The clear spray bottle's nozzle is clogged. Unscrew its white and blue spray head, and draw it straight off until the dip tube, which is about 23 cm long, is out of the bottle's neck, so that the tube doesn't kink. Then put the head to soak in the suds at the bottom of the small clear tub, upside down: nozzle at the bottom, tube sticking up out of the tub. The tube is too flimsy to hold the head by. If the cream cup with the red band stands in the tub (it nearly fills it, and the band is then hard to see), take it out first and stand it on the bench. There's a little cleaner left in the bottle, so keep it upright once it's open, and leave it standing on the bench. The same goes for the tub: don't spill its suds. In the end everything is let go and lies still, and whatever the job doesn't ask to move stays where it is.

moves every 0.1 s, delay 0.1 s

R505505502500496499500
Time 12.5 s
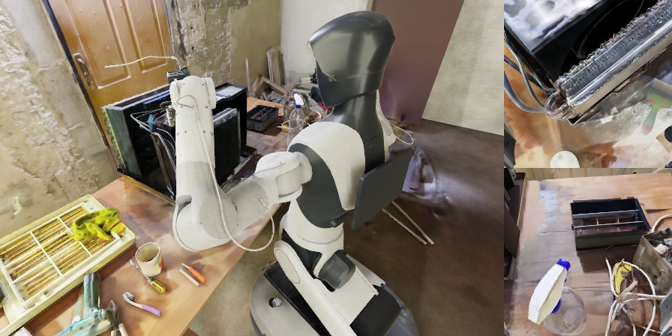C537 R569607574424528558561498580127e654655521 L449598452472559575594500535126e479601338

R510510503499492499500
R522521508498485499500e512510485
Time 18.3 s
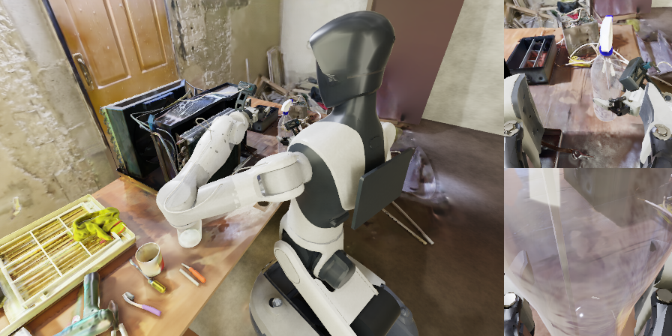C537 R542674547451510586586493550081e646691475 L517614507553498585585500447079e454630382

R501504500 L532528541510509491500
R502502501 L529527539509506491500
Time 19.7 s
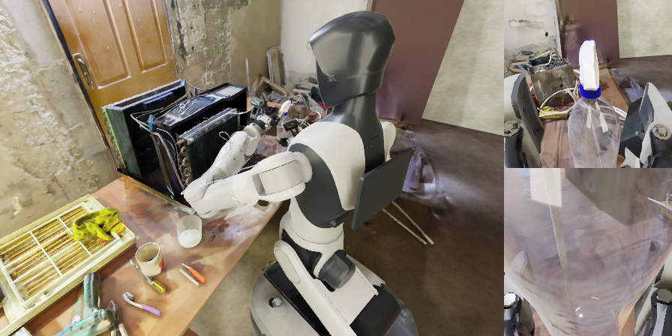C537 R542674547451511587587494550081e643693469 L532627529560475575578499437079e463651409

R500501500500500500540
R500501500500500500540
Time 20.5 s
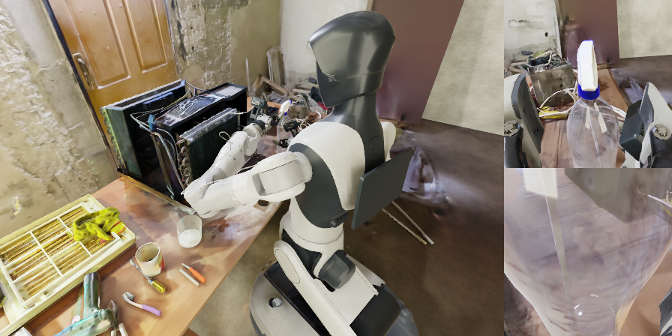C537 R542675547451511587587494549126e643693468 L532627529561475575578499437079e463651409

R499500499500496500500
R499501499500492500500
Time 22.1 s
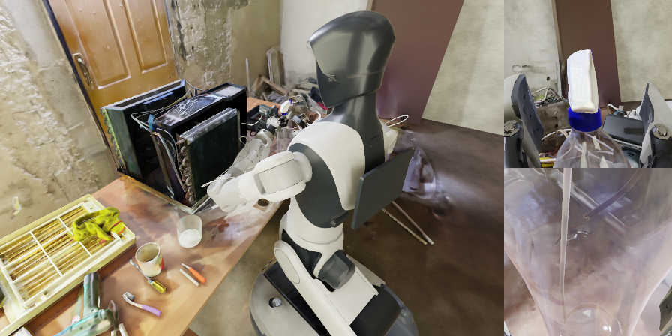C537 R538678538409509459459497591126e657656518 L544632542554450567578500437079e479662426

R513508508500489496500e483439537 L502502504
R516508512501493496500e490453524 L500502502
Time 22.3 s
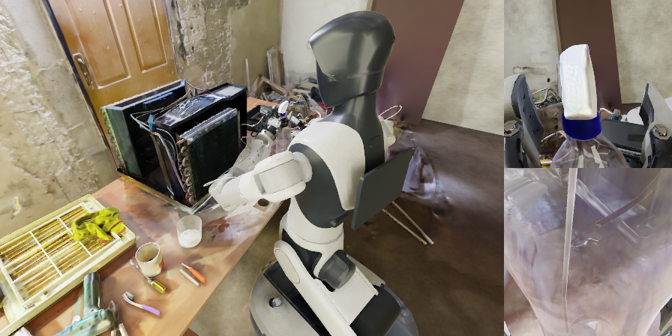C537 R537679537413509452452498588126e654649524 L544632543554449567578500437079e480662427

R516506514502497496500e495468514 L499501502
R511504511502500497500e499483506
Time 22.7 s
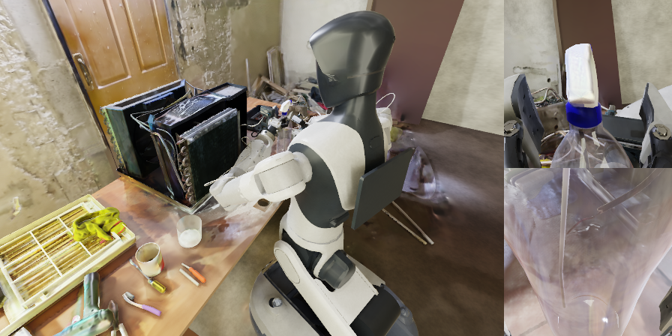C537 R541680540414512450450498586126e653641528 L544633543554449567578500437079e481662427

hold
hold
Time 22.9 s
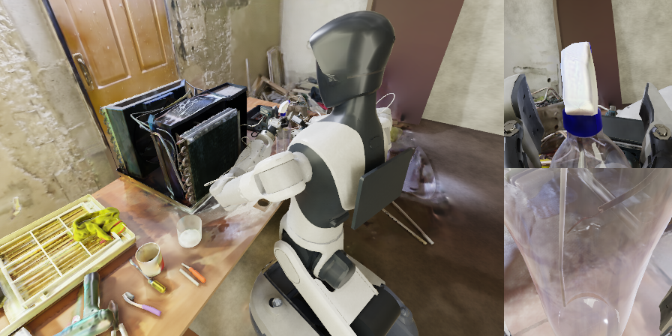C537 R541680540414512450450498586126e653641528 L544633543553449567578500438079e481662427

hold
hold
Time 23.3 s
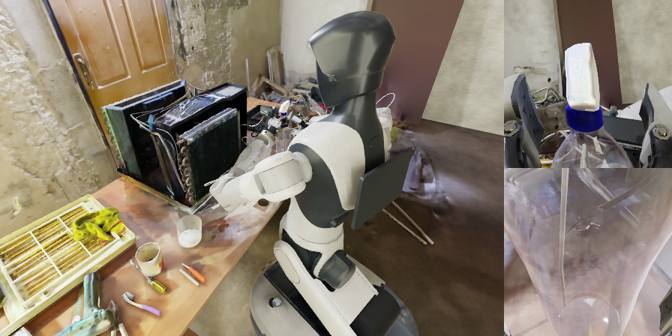C537 R541680540414512450450498586126e653641528 L544633543553449567578500438079e481662427

hold
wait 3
R498500500500501500460 L498500499
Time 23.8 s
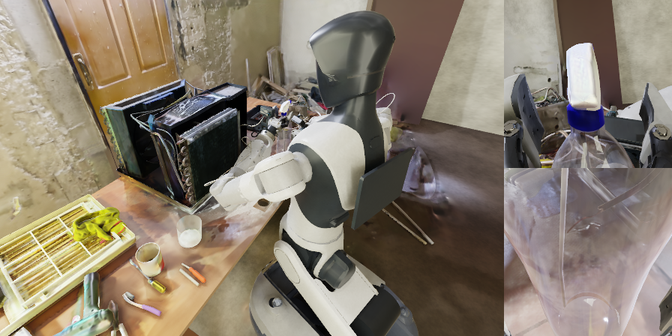C537 R541680540414512450450498586126e653641528 L544633543553449567578500438079e481662427

R496500501500502500460 L497500498
R497500500499501500460 L495499497500499500500
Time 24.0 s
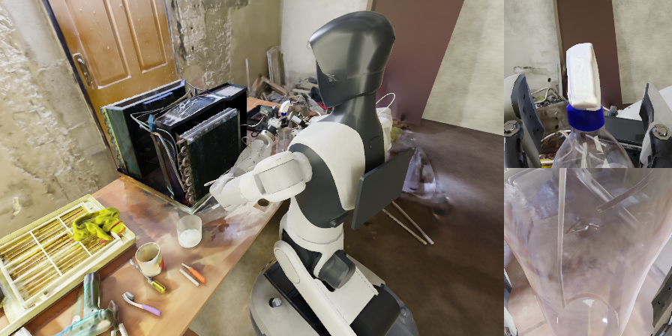C537 R540680541413512452451497587095e653641528 L544633543553449567578500438079e480662427

R499500500499500500460 L495499497
R500501500500500500460 L495500498500498500500
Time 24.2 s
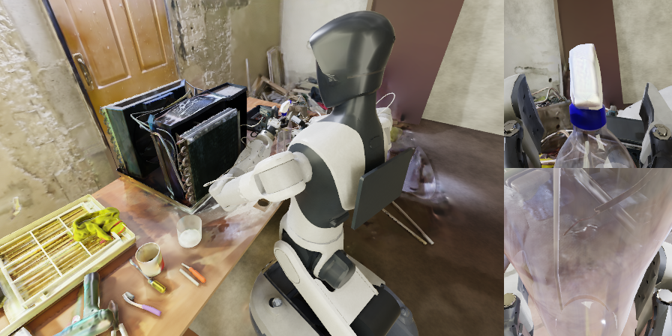C537 R540680541413512452451498587081e653641528 L543632543553449567579500438079e480662426

R500501499500500500460 L495500498
R500501499500500500460e498494503 L497500498
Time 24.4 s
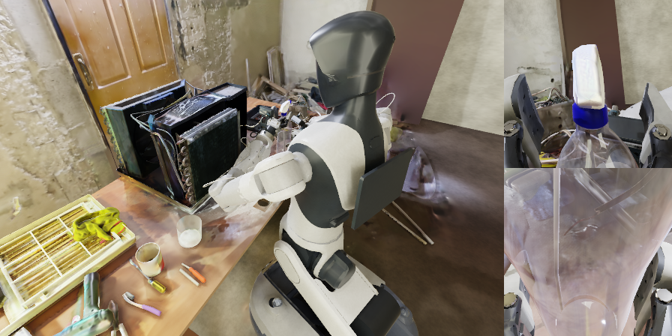C537 R540680541413512452451498587081e653640528 L542632542552449568579500439079e479662426

R500501500500500499460e498493503
hold
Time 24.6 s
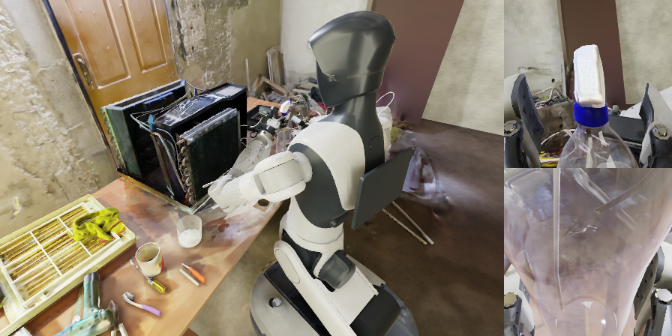C537 R540680541413512452452498587081e653640528 L542632542552448568579500439079e479662425

hold
hold
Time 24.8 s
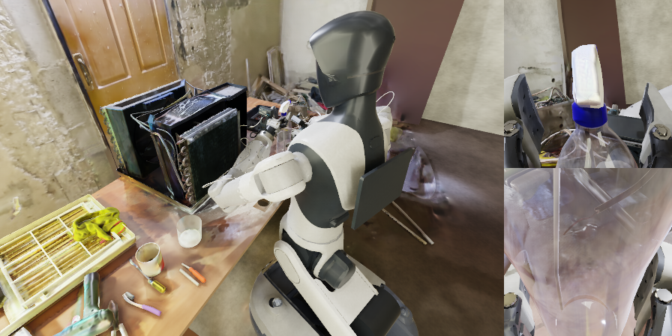C537 R540680541413512452451498587081e653639528 L542632542552449568579500439079e479662425

hold
hold
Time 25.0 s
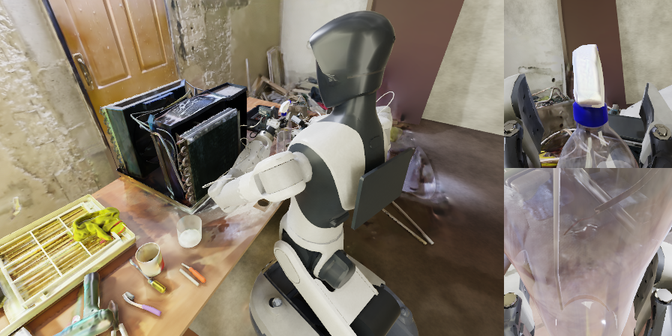C537 R540680541413512452451498587081e653639528 L542632542552449568580500439079e479662425

hold
hold
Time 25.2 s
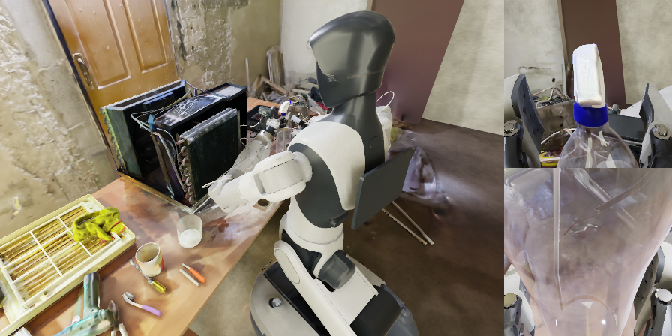C537 R540680541413512452451498587081e653639528 L542632542552449568580500439079e479662425

hold
L501500501500500500460
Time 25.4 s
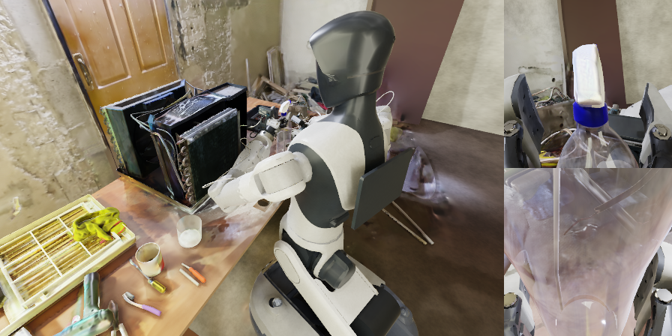C537 R540680541413512452451498587081e653639528 L542632542552449568580500439079e479662425

L502500501500500500460
L501500501500500500460
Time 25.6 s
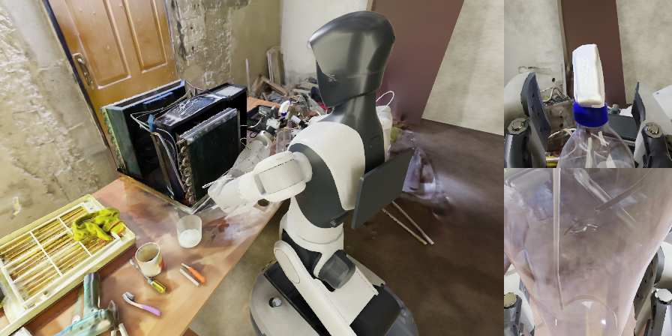C537 R540680541413512452451498587081e653639528 L542632542552449568580500439048e479662425

L501500501500500500460
L501500501500500500464
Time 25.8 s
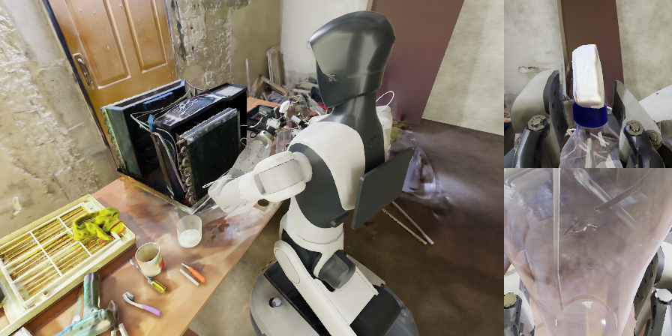C537 R540680541413512452451498587081e653639528 L542632542552449568580500439028e479662425

L501500501500500500472
R500500500500503500490 L501500501500498500472
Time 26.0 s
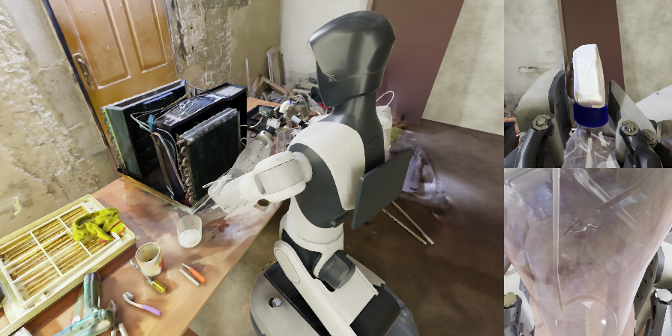C537 R540680541413512452451498587081e653639528 L542632542552449568580500439028e479662425

R500500500500506500490 L500500500500496500472
R501500499500511500490 L501500500500491500490
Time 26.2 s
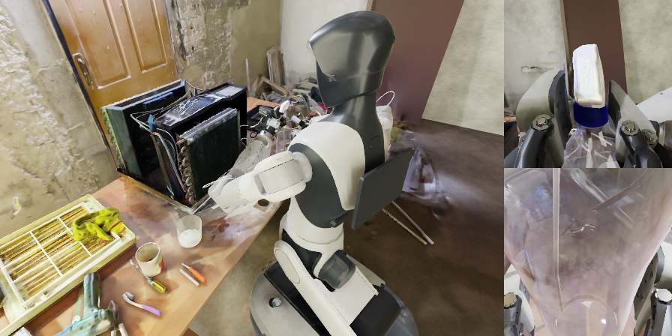C537 R540680541411512456455498590081e655639527 L542632543550449570581500442028e480663425

R500500499500516500490 L500500500500487500490
R501500498499521500490 L501500499500484499490
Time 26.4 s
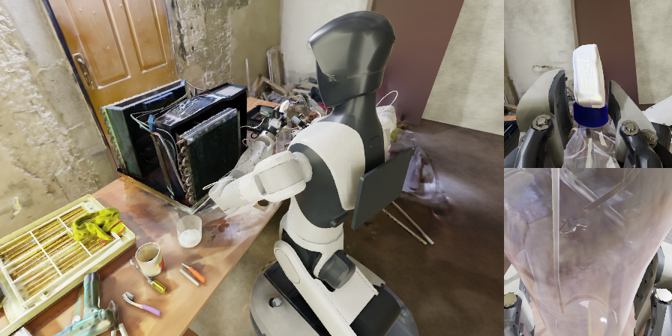C537 R539680542406512468467497594081e659637525 L541632543543449574587500450028e481665424

R502500497499524500490 L501500498500482499490
R502500495499525500490 L502500498500482499490
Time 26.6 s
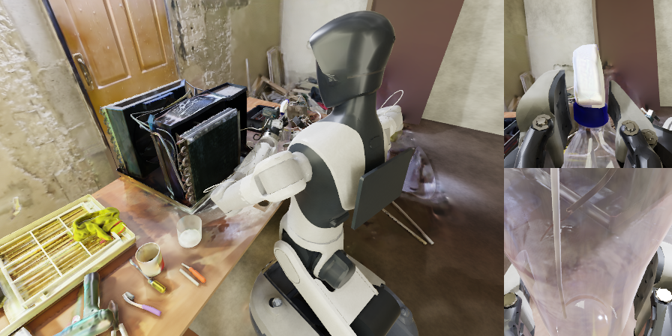C537 R539680543402512486485497599081e664636521 L541632543532449580593500463028e483667423

R501500495499524500490 L502499498500482499490
R501500494499524500490 L502498498499481499490
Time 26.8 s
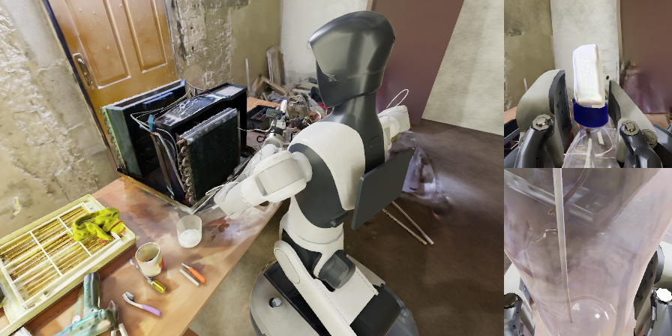C537 R540680543401512505504497600081e668635518 L541632543521449583597500476028e486669423

R501500495499524500490 L502496498500481499490
R501500494498521501490 L502495498500484499490
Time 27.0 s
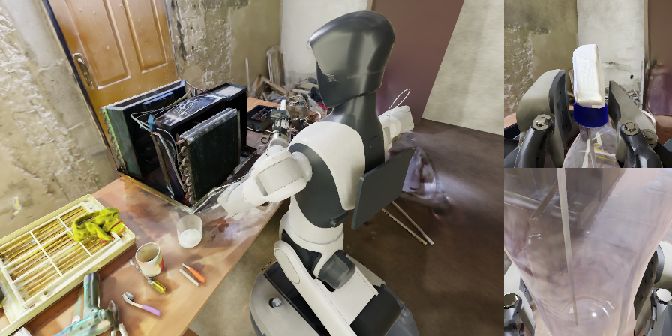C537 R540680543404512524523496597081e669635517 L540631543508449585600500491028e490671424

R500500494498518501490 L502496499500486500490
R499501495499512500490 L501495499500490500490
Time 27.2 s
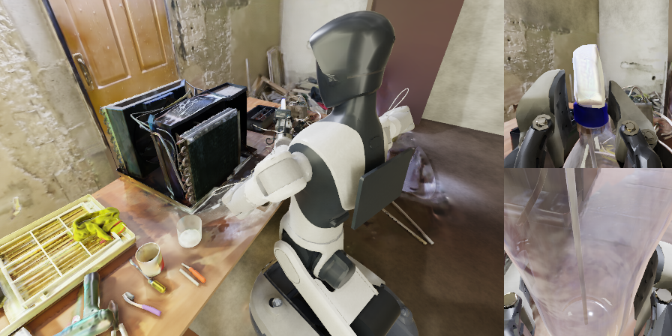C537 R540680543408512537537497593081e669635517 L540630543499449586600500501028e493671426

R499500496499508500490 L502495499500494500490
R500500497499504500490 L501496499e510506498
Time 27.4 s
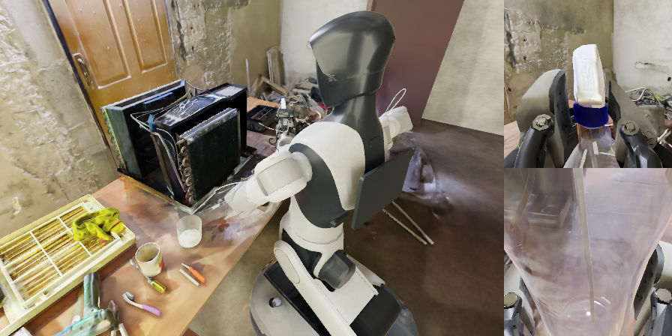C537 R540680543411512543543497590081e668636518 L540630543495449586600500506028e494672427

R499500496 L502498499e508506496
R499500498
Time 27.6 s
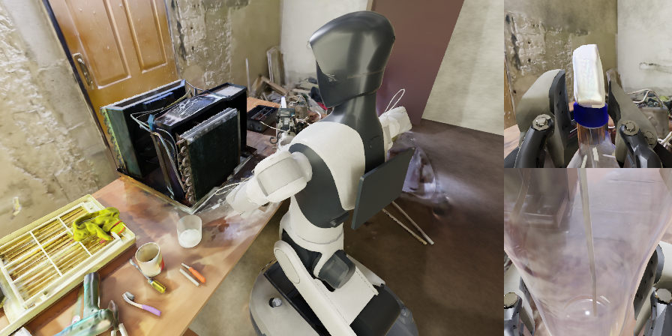C537 R540680542411512544544497590081e667637518 L541629543494449586600501507028e496672427

R499500498
R499500498
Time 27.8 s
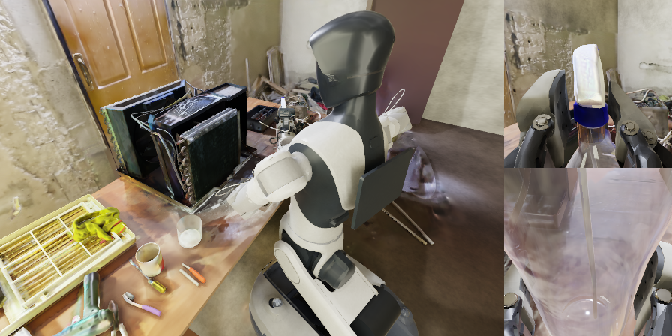C537 R540680542411513544544498590081e667637518 L541629543494449586600500507028e496673427

R499500498
R499500498
hold
L500492500
L500483500
L500464500
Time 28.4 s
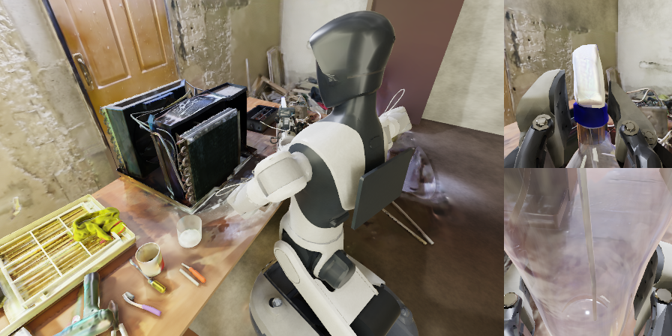C537 R540680542411513544544498590081e667637518 L541627543494450586600500506028e495672428

L499450499e500492513
L499433497e501488518
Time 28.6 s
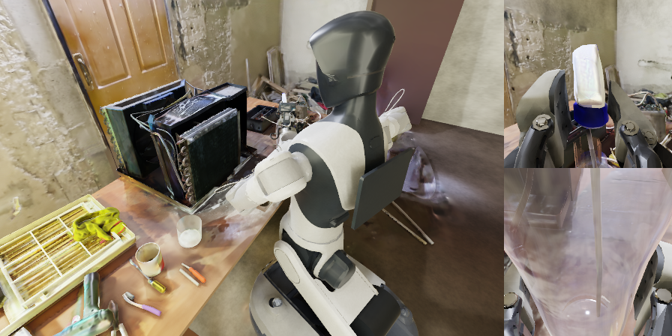C537 R540680542411513544544498590081e667637518 L541618543495450587600501506028e495670431

L497427498
L497420497
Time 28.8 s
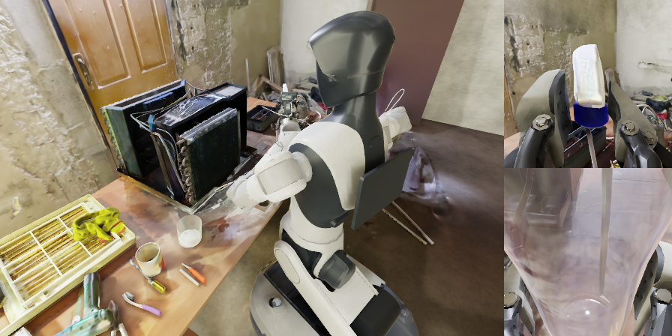C537 R540680542411513544544498590081e667637518 L541605543495451587600500506028e494666435

L498420497
L499420496e506468531
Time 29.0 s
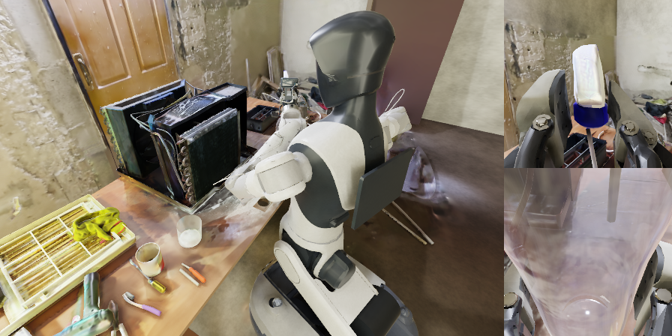C537 R540680542411513544544498590081e667637518 L541591543495451587600500506028e494660442

L499421497e509466530
L495426494500501499490
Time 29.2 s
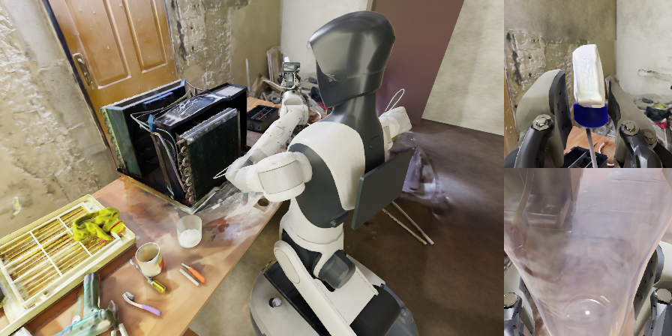C537 R540680542411513544544498590081e667637518 L541575543495450587600500506028e495652448

L493432491498502500490
L486449479490507502490
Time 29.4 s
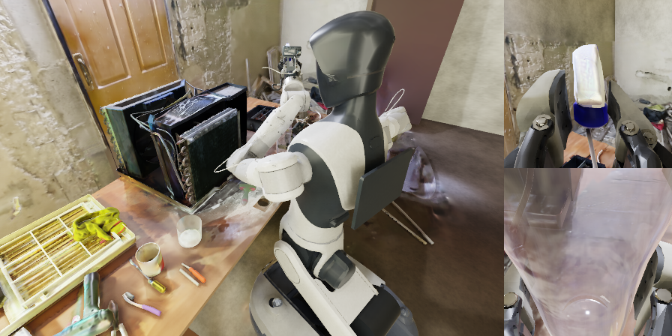C537 R540680542411513544544498590081e667637518 L540563542496453588600500504028e494645452

L481465469483511504490
L467481453477515505490
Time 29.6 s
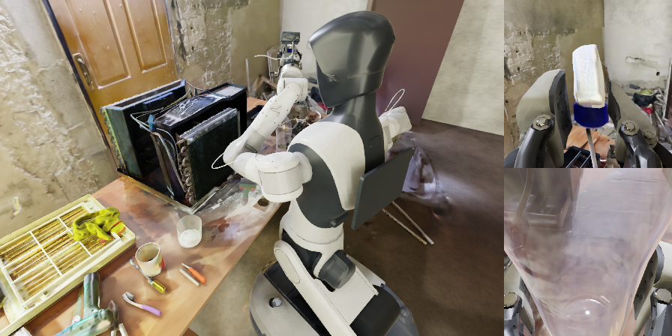C537 R540680541411513544544498590081e667637518 L538558537506468594600503494028e489638452

L463495445471519505490
L457503441470516507490e452459473
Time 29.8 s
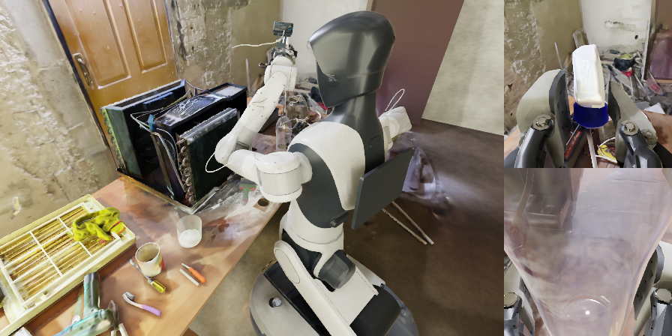C537 R540680541411513544544498590081e667637518 L533560526523493597597503477028e481631449

L457510444469514508490e452454467
L457521450469509511490
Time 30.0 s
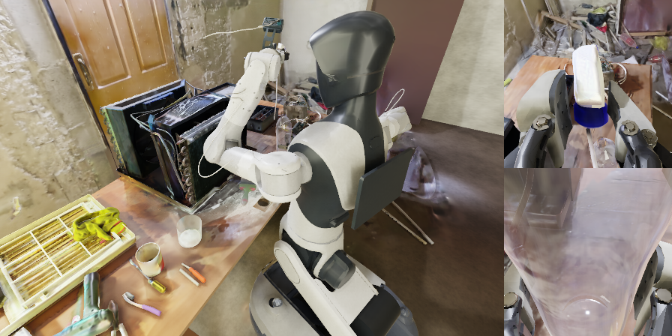C537 R540680541411513544544498590080e667637518 L527565514535518592593502464028e471623442

L461529454470506513490
L462541458469503516490e458434413
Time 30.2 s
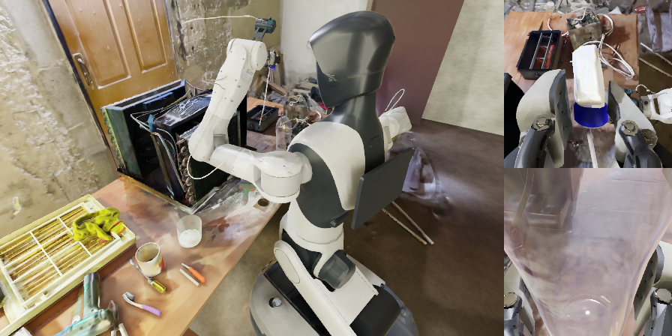C537 R540680541411513544544498590080e667637518 L521571503540541582590501456028e462611429

L462547461469500518490e478432412
L461549461470499519490
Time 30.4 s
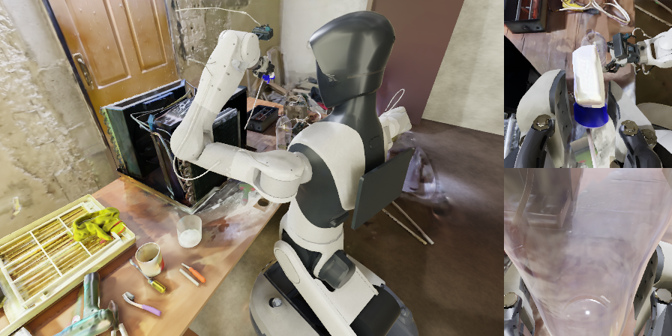C537 R540680541411513544544498590080e667637518 L515581494536564568588501452027e457598412

L462550460469500520490
L462550460469500520490e535427439
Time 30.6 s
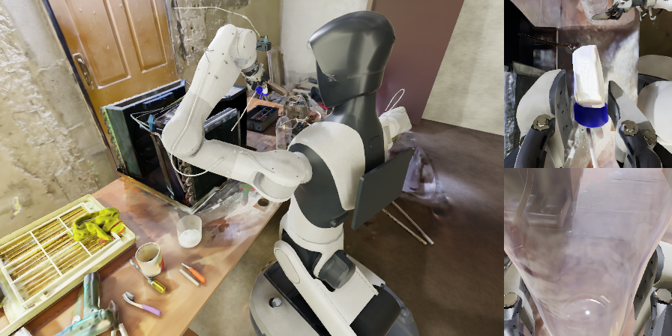C537 R540680541411513544544498590080e667637518 L509591486529580553586502450027e458585400

L460554454466501520490e555421447
L454557446466500521490e571420451
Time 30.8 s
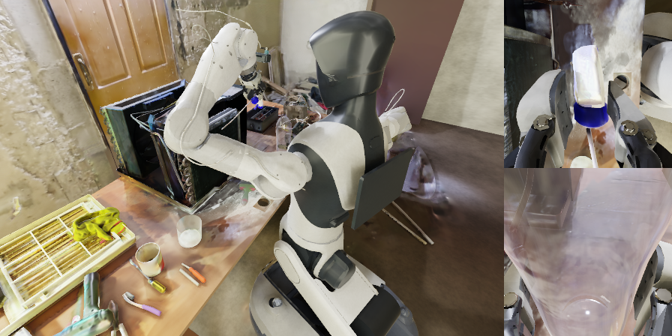C537 R540680541411513544544498590080e667637518 L506599480521590537584502446027e465574392

L447559438465500521490e579427460
L439557430468499520490e571444463
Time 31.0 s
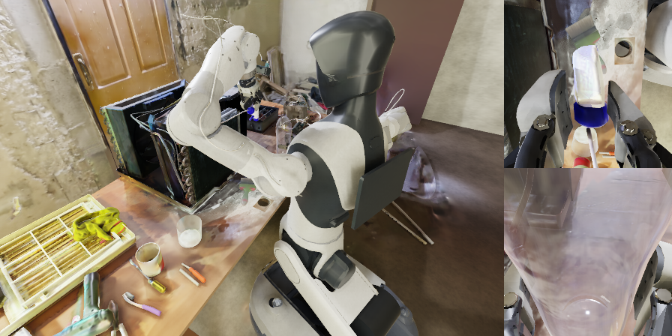C537 R540680541411513544544498590080e667637518 L502608473512597520582502442027e474564387

L435554426473498519490e556464466
L439548427478498515490e533484468
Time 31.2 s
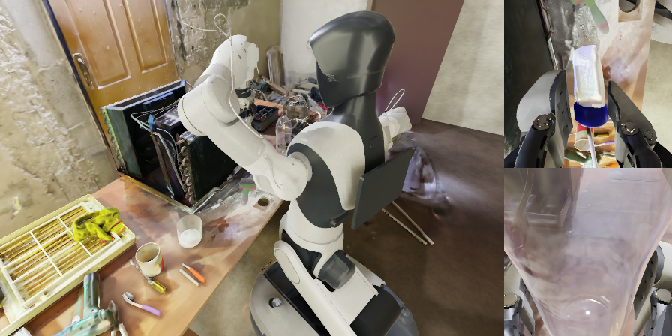C537 R540680541411513544544498590080e667637518 L490619460499600501581501441027e483557382

L453540439484499511490
L461536448488502509490
